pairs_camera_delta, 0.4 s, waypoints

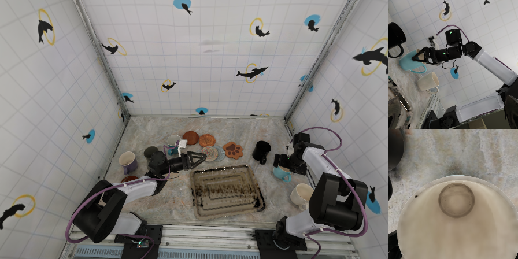R 463 196 846, 9 48 87, 94 25 -24, 95. L 38 121 707, 97 -23 5, -2 -29 -96, 95. Camera 864, -1 -66 -75

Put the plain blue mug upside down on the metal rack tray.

R: position x=+7 y=+5 z=+33 rotation rx=-0.6 ry=-0.4 rz=-0.3 grip=-4 | L: position x=+0 y=+0 z=+1 rotation rx=-0.1 ry=+0.0 rz=+0.1 grip=+1
